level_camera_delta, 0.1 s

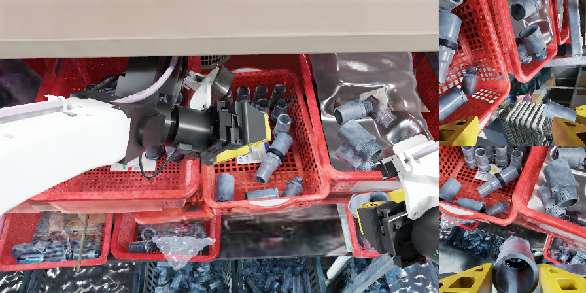R 212 429 210, -21 69 69, 93 -8 36, 33. L 49 440 321, 86 48 16, 51 -84 -21, 55. Camera 616, 0 82 58, 100 0 0

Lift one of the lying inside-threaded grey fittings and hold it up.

R494499494499501510489 L506522508540510526504
